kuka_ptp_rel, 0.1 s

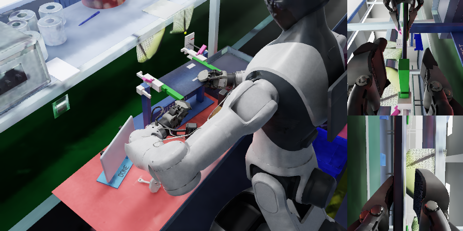R joints -77 -49 37 -131 -153 -9 21, 354 26 301, 74 68 0, 0 0 100, 20. L joints 62 -7 -34 -105 108 35 62, 281 194 294, 6 -100 0, 1 0 -100, 35. Camera -311 890 1140, 49 -52 -69, -73 -69 0

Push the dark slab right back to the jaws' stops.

R: GRIP(18.0)
L: PTP_REL {A1 -0.16, A2 -0.47, A3 0.00, A4 -0.04, A5 0.21, A6 -0.50, A7 -0.26}
L: GRIP(0.0)
